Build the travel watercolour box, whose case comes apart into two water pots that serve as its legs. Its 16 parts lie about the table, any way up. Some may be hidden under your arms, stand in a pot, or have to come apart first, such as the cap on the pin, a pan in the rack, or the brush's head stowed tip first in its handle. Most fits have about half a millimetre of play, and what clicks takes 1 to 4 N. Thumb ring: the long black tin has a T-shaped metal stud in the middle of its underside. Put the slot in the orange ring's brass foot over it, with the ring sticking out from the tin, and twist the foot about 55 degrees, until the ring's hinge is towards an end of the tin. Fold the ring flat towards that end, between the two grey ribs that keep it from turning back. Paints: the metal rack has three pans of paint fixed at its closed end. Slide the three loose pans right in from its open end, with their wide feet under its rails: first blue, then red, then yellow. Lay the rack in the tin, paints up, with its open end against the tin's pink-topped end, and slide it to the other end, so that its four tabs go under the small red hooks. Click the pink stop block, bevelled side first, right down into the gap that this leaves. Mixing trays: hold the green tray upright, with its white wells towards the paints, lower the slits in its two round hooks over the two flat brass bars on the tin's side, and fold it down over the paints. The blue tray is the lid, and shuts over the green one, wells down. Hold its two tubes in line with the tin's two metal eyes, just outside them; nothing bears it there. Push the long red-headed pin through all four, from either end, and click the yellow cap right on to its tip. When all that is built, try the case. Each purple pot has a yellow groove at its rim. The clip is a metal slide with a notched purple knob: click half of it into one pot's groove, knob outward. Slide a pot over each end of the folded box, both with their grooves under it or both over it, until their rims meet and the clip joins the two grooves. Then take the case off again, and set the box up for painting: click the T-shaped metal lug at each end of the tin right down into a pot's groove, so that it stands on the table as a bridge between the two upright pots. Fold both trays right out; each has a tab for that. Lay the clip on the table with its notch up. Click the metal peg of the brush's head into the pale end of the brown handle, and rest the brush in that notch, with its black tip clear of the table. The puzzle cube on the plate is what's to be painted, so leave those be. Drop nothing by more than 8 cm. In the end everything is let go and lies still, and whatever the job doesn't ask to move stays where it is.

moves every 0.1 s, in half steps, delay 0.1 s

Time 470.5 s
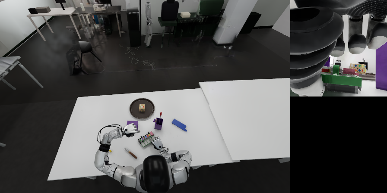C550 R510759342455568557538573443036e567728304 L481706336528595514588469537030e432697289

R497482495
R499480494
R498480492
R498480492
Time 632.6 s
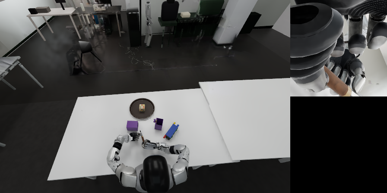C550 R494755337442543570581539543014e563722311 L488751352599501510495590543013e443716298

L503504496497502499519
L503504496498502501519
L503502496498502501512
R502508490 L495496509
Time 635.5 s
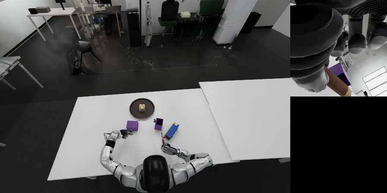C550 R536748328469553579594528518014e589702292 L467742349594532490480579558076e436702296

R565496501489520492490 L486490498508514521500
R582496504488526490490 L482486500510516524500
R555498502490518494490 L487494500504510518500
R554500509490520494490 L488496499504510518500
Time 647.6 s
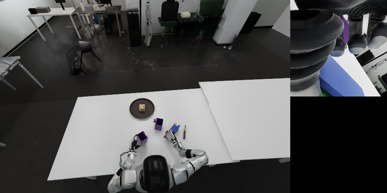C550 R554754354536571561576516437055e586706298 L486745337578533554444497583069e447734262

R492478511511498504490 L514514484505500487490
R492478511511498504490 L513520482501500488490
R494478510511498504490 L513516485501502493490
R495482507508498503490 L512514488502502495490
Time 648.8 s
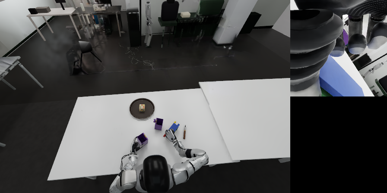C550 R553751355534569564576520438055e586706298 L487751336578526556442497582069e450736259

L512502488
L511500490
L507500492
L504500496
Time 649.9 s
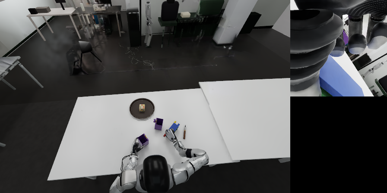C550 R553749355534569564576520438055e586704298 L488751335579525556443499582069e451736258

R462424483479502521490
R446418473470500530490
R440420465467500532490
R438426460463500534490
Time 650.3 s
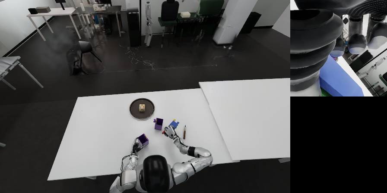C550 R547734354527578556572523434055e588695296 L488751335579525556443499582069e451736258

R438432457463502534490
R442438460464502536490
R444442463464504536490
R446446469465504533490
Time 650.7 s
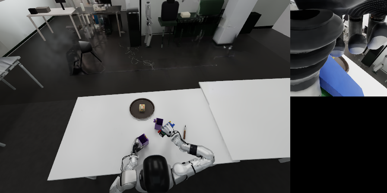C550 R537720348509592539566524429055e587688295 L488751335579525556443499582069e451736258

R446448471465504533490
R446454476466504535490
R446456480466504535490
R448462490466504535490
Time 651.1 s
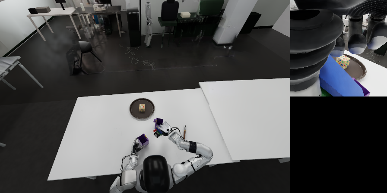C550 R526711343490597520560522423055e585686299 L488751335579525556443499582069e451736258

R448464494466504535490e474510542
R448470499466504535490e470514544
R445468502469506536490
R447474506469508536490
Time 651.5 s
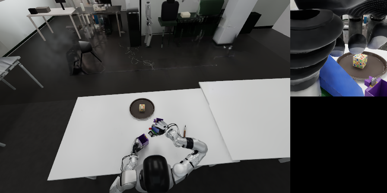C550 R516706341470595500555517418055e579687307 L488751335579525556443499582069e451736258

R447478506470506535490
R447484506470506535490
R452492506471506532490
R466494503480504523490
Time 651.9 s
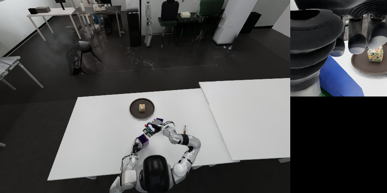C550 R506703341451586483549511414055e573690313 L488751335579525556443499582069e451736258

R475498503485504519490
R476502501486502516490
R472504498486500516490
R478500500489502514490
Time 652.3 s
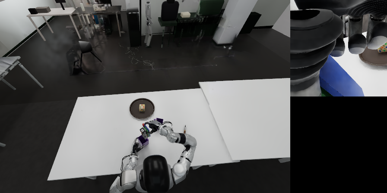C550 R501704341442578475546506412055e569694316 L488751335579525556443499582069e451736258

R484502499493500512490
R487506497494500510490
R487508497495500509490
R487508495497498508490
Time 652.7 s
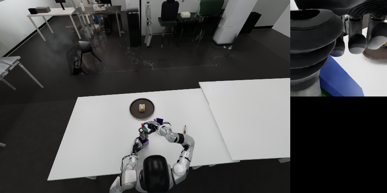C550 R498705341437573472544504410055e567697317 L488751335579525556443499582069e451736258

R489506496498498505490
R492500497
R494498496
R496498497
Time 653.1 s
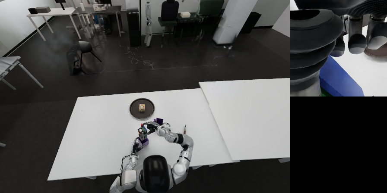C550 R497707341436571472544503410055e567699318 L488751335579525556443499582069e451736258

R496498496
R496496497
R496496497
R496498497
hold
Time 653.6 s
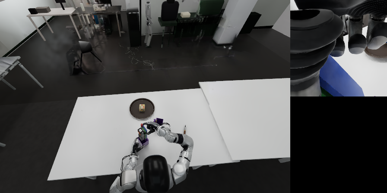C550 R497706341436571471544504410054e567699318 L488751335579525556443499582069e451736258

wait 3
R500506496
R500512491
R499516489
R499518494
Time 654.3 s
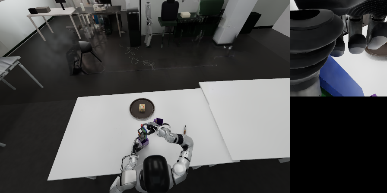C550 R497708340435571471545504411054e567700318 L488751335579525556443499582069e451736258

R498518496
R499520498
R500522500
R502522504
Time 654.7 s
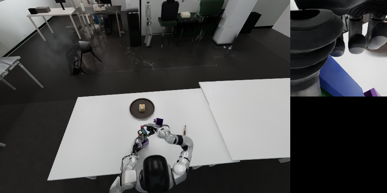C550 R497711339435570470545503411054e567702317 L488751335579525556443499582069e451736258

R503518505
R505516506
R505514506
R504512507
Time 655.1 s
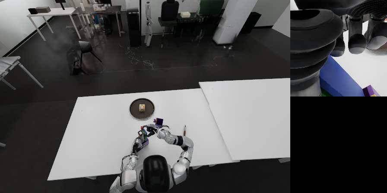C550 R497714339435570470545504411054e568704316 L488751335579525556443499582069e451736258

R500510504
R500510504
R501510502
R501510502
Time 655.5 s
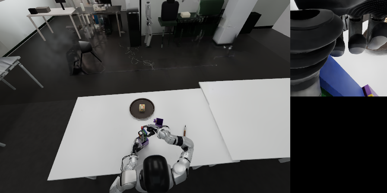C550 R497715340435570470545504411054e568705316 L488751335579525556443499582069e451736258

R499510503
R498508501
R498510501
R498512501
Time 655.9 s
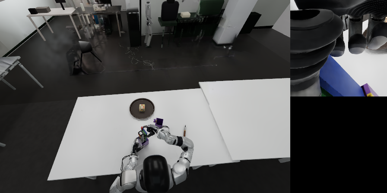C550 R497716340435570471545504411054e568706316 L488751335579525556443499582069e451736258

R498516501
R498518501
R498512501
R497506499
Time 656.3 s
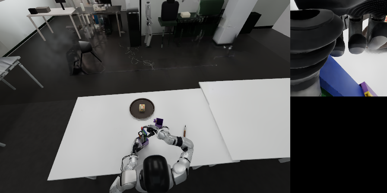C550 R497718340435570471544504410054e568707315 L488751335579525556443499582069e451736258

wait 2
R499506498
R499512498
R497516499
R497516499
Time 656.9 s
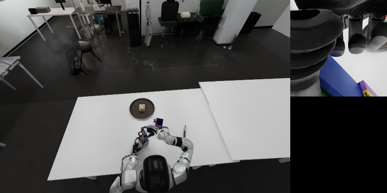C550 R497720340435570471544504410054e568707315 L488751335579525556443499582069e451736258

R497516499
R499514498
R499514498
R499512498
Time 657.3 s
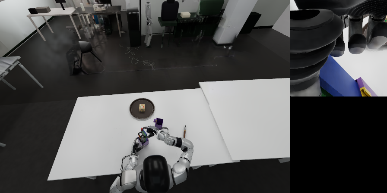C550 R497722340435570471544504410054e568709315 L488751335579525556443499582069e451736258

R499516498
R498518496
R498522496
R498524496
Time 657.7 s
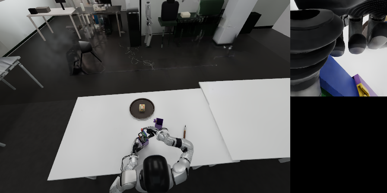C550 R497725340435570471544504410054e569710314 L488751335579525556443499582069e451736258

R498526496
R498526496
R499518498
R499516498
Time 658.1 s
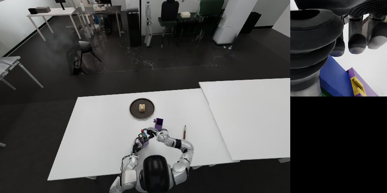C550 R497729340435570471544504410054e569712313 L488751335579525556443499582069e451736258

R497516499
R498516496
R498514496
R498514496
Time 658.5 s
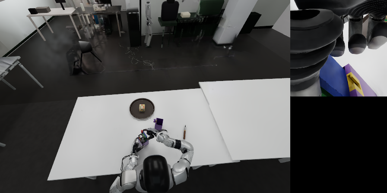C550 R497732340435571472544504410054e569714312 L488751335579525556443499582069e451736258

R498514496
R498512496
R498510496
R498508496
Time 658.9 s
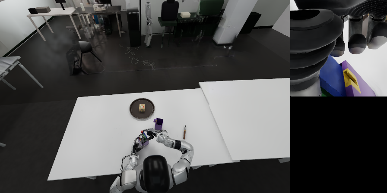C550 R497734340435571472544504410054e569715312 L488751335579525556443499582069e451736258

R498506496
R498504496
R498504496
R498504496
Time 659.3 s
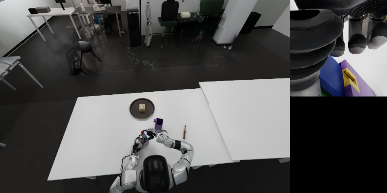C550 R497734340435571472544505410054e569715312 L488751335579525556443499582069e451736258

R498502496
R498502496
R498502496
R499502498
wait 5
R501504497
R501506497
R499504498
R499504498
R502504499497500499521
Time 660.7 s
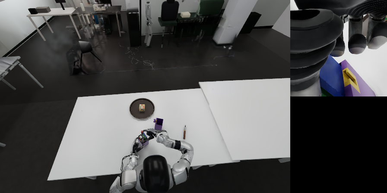C550 R497734340435571472544505410054e569715312 L488751335579525556443499582069e451736258

R502504499497500499521
R502504499497500499516
R504498507
R504498507
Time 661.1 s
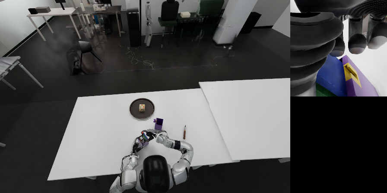C550 R496735339436571470546504411068e569715312 L488751335579525556443499582069e451736258

R503498505
R502498504
R502498504
hold
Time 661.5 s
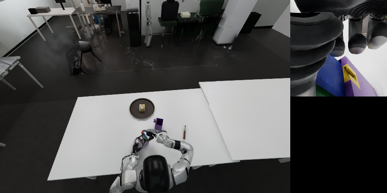C550 R496735340436571471545504411069e569715312 L488751335579525556443499582069e451736258

hold
hold
R512488501
R523478502
R529470499
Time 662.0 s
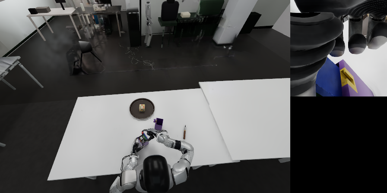C550 R498734341435571472543504410069e570714311 L488751335579525556443499582069e451736258

R528466497
R533468508500502496514
R538468519501508488514
R543474532503516479507
